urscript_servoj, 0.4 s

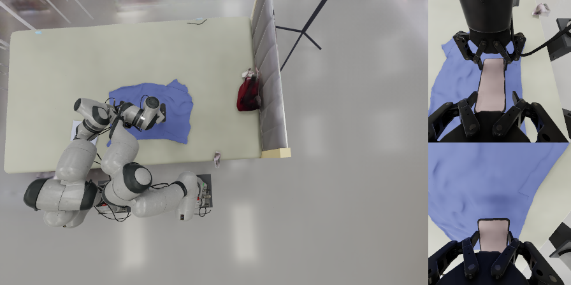R joints -98 -30 120 -127 71 130 62, 499 -20 127, 1 40 -91, -100 1 -1, 77. L joints -89 31 74 -129 -68 122 117, 490 59 158, -2 -41 -91, -100 0 2, 89. Camera 183 -469 1315, 10 0 -100, -6 -100 -1
servoj([-1.7181, -0.5312, 2.0857, -2.2147, 1.2424, 2.2618, 1.0862]) # right
rq_move(36) # right
servoj([-1.5611, 0.5405, 1.2918, -2.2584, -1.1910, 2.1213, 2.0479]) # left
rq_move(0) # left

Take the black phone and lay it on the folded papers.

rq_move(150) # right
servoj([-1.5333, 0.5587, 1.2554, -2.2545, -1.2406, 2.1534, 2.0927]) # left
